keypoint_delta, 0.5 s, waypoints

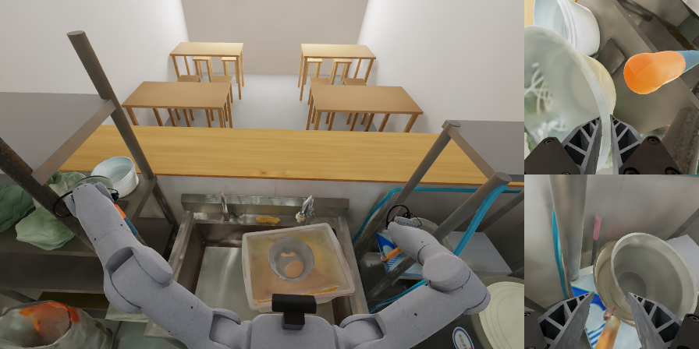R 673 956 581, 53 71 46, 81 -27 -53, 35. L -630 716 515, -53 73 42, 49 67 -55, 7. Camera 1457, 0 71 70, 100 0 0

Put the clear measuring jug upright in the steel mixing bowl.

R500500500496501503503499498 L634388506478470522489476512
